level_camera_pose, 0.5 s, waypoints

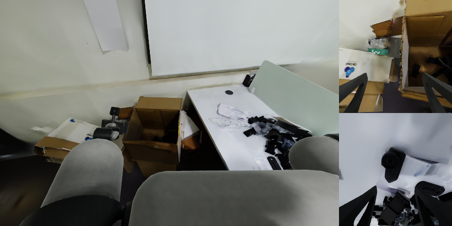R 541 627 147, 14 99 7, -31 -3 95, 64. L -316 553 458, -13 65 75, 98 19 0, 89. Base. Camera 702, -1 71 71, 100 2 0
R635657287514599507469497595064 L421638364487565575598519500089 B500500500

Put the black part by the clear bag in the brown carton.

R637657285515599507469499595064 L421638365487565575598519500089
